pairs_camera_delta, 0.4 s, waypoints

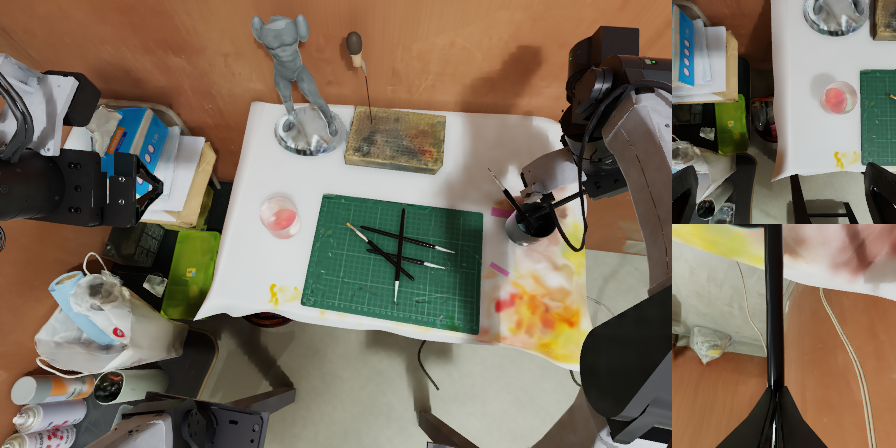R 399 -68 531, 65 24 72, -13 -90 42, 4. L -248 -46 401, 13 -13 98, 99 11 -12, 98. Camera 638, -8 -36 -93

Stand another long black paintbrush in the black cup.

R: position x=-9 y=+2 z=-1 rotation rx=+2.9 ry=+0.6 rz=+0.1 grip=-4 | L: position x=+0 y=+0 z=+0
